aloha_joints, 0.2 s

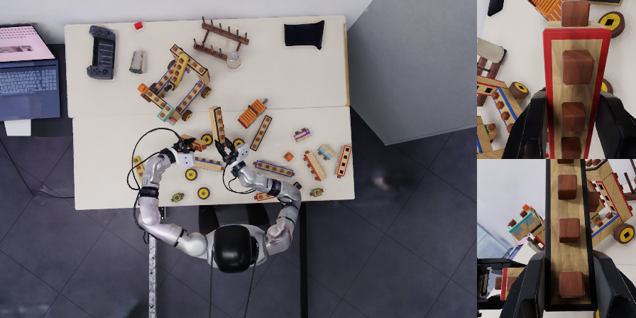R joints -54 -29 44 -18 85 0 -41, 373 31 217, 85 52 -6, 39 -72 -57, 31. L joints -103 76 -111 21 -56 -27 -44, 372 133 181, 40 -71 -58, -84 -4 -54, 31. Camera 240 -24 1505, 5 -1 -100, -9 -100 0
[-1.801, 1.318, -1.932, 0.375, -0.974, -0.466, -0.761, 0.38, -0.949, -0.511, 0.760, -0.313, 1.486, 0.001, -0.721, 0.38]

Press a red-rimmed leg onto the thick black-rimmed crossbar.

[-1.794, 1.300, -1.932, 0.381, -0.974, -0.463, -0.753, 0.00, -0.949, -0.510, 0.760, -0.313, 1.486, 0.001, -0.721, 0.00]
